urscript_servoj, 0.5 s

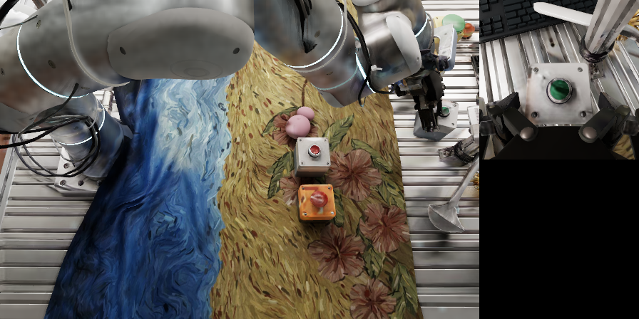R joints -10 -56 18 93 -107 67 112, 846 75 61, 60 -19 -78, -30 -95 0, 94. Camera 366 -352 842, -2 37 -93, 100 1 -2
servoj([-0.1736, -0.9708, 0.3127, 1.6165, -1.8708, 1.1649, 1.9544])
rq_move(0)

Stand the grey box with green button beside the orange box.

servoj([-0.1735, -0.9769, 0.3088, 1.6116, -1.8765, 1.1684, 1.9588])
rq_move(109)
